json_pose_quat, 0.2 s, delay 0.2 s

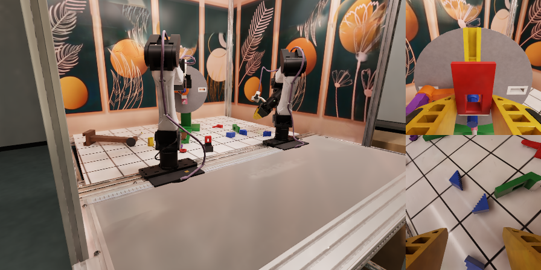R 172 -301 102, 37 61 -70, 76 -64 -15, 61. L 357 50 298, 83 -56 3, -56 -83 1, 34. Camera -667 608 328, 80 -54 -26, -55 -83 0
{"right": {"position": [0.172, -0.301, 0.102], "rotation": [0.222, -0.848, -0.364, -0.315], "gripper": 0.061}, "left": {"position": [0.357, 0.050, 0.298], "rotation": [0.216, 0.668, -0.201, 0.684], "gripper": 0.034}}

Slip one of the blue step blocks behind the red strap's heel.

{"right": {"position": [0.172, -0.303, 0.078], "rotation": [0.199, -0.825, -0.416, -0.327], "gripper": 0.062}, "left": {"gripper": 0.023}}
